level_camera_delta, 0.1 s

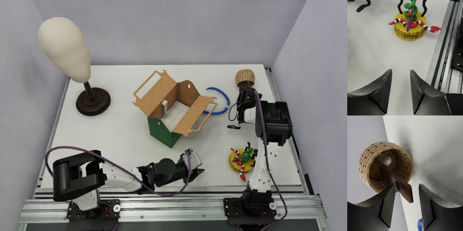R 372 915 717, 43 42 80, -15 91 -39, 38. L 112 844 292, 90 21 38, 39 1 -92, 30. Camera 952, 1 85 53, 100 -1 0

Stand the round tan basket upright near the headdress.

R500498500502501500501 L500500500500500500501
